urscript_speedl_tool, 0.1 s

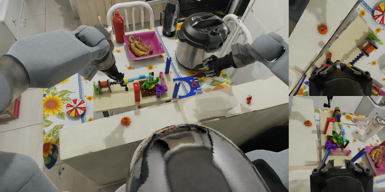R 222 677 543, -68 70 21, -4 -31 95, 30. L -102 678 485, 18 96 20, -78 1 62, 11. Camera 1019, 0 85 53, 100 0 0

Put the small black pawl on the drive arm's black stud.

speedl(in_tool([0.007, 0.001, 0.002, 0.00, 0.00, 0.00]), a=5) # right
rq_move(180) # right
speedl(in_tool([-0.180, -0.022, 0.121, 0.15, -0.05, 0.42]), a=5) # left
rq_move(255) # left
